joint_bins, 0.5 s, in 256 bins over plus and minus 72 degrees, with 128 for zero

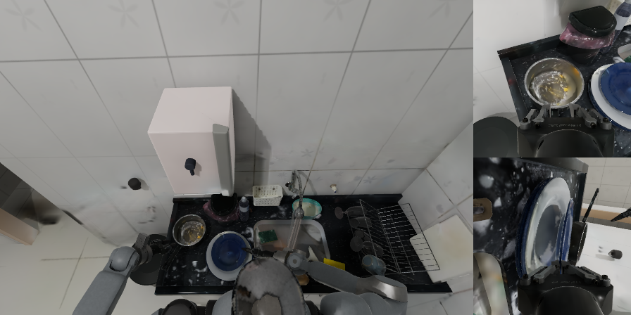R joints -42 39 -46 107 -66 6 2, 352 48 74, 35 86 -36, -4 40 91, 4. L joints 155 -27 -97 -118 -64 34 25, 353 404 176, 53 -33 -78, -42 -90 9, 35. Camera -67 41 1305, 65 3 -76, 1 -100 -3

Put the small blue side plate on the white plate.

133 129 128 133 132 130 108 67 128 128 128 128 128 128 128 90
